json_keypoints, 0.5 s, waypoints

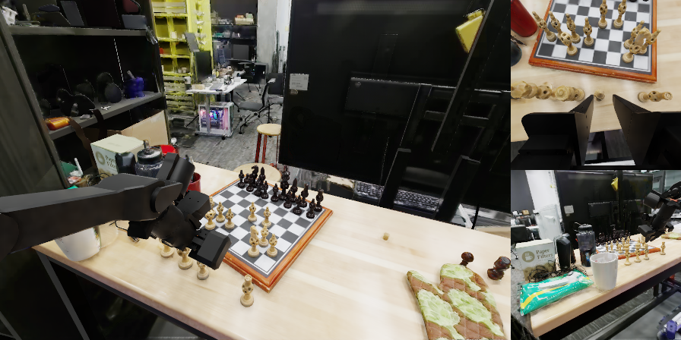R 339 33 108, 50 -5 -87, -10 -99 0, 29. Camera 13 -218 524, 82 31 -48, 38 -93 4
{"arm": {"points": [278.9, 38.6, 211.6, 341.3, 56.8, 107.8, 336.2, 8.2, 107.7]}}

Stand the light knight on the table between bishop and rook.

{"arm": {"points": [346.5, -46.6, 212.6, 418.1, -27.0, 114.0, 410.8, -84.4, 114.2]}}
